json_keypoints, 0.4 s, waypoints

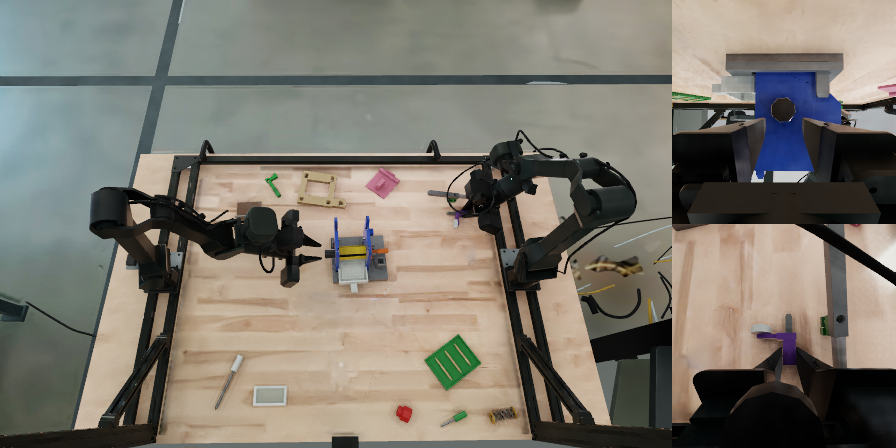R 198 -349 15, -7 50 -86, 99 -4 -10, 14. L 57 67 77, 3 -89 -46, 100 4 0, 31. Camera -302 28 1027, 42 -1 -91, 0 -100 1
{"right": {"points": [205.9, -409.0, 118.5, 181.1, -347.9, 16.8, 214.7, -349.4, 13.3]}, "left": {"points": [53.3, 173.5, 132.4, 82.6, 68.1, 76.9, 31.9, 66.2, 77.1]}}

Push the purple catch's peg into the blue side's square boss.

{"right": {"points": [207.5, -408.5, 132.9, 189.0, -348.0, 30.4, 208.9, -348.8, 28.3]}, "left": {"points": [53.3, 173.3, 132.3, 82.8, 67.9, 76.8, 31.5, 66.0, 76.9]}}
